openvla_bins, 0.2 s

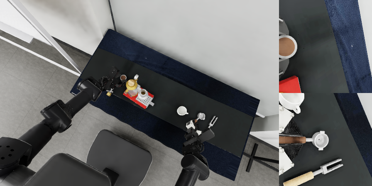R 379 204 1135, 35 -30 89, 65 76 0, 18. L -120 -113 1216, 48 -27 84, 70 69 -18, 47. Camera 1174, -1 -25 -97

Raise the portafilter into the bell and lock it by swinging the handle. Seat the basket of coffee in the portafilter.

128 126 120 128 128 128 0 128 126 120 128 128 128 5
